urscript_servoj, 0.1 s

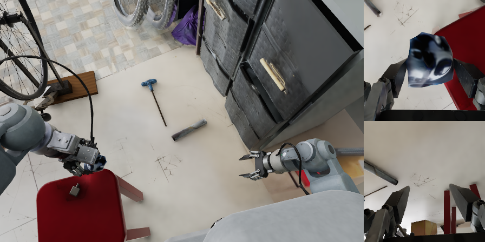R joints -91 61 40 122 154 23 79, 256 -183 242, 16 52 -84, -96 29 -1, 59. L joints -80 -19 125 -110 -22 -1 70, 344 312 415, -8 -22 -97, -91 42 -2, 63. Camera 114 81 1194, 37 -8 -93, -21 -98 0
servoj([-1.5864, 1.0628, 0.6939, 2.1376, 2.6943, 0.3941, 1.3735]) # right
rq_move(106) # right
servoj([-1.3958, -0.3287, 2.1826, -1.9246, -0.3918, -0.0144, 1.2298]) # left
rq_move(98) # left

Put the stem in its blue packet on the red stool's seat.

rq_move(105) # right
servoj([-1.4616, -0.2417, 2.2226, -1.9724, -0.3212, -0.1002, 1.3125]) # left
rq_move(200) # left
